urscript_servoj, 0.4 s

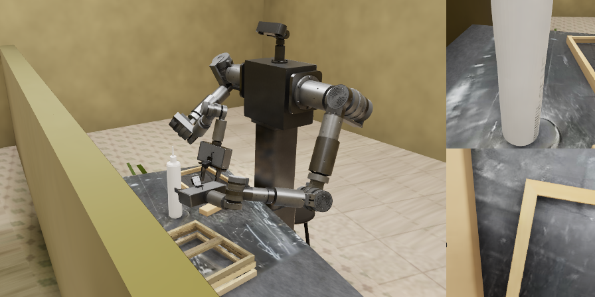R joints 150 -99 -143 -94 36 120 58, 350 -19 95, 29 7 -95, 19 -98 -1, 75. L joints -116 -80 111 -81 -93 74 73, 533 120 166, 0 -98 -18, -100 0 0, 79. Camera 1248 1417 859, -53 -78 -34, -83 56 0
servoj([2.6138, -1.7363, -2.4899, -1.6426, 0.6295, 2.1006, 1.0210]) # right
rq_move(16) # right
servoj([-2.0306, -1.4006, 1.9298, -1.4211, -1.6272, 1.2934, 1.2723]) # left
rq_move(3) # left

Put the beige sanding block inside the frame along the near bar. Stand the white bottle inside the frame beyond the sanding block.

servoj([2.6347, -1.8960, -2.4987, -1.4595, 0.5113, 2.0331, 0.9626]) # right
rq_move(14) # right
rq_move(1) # left
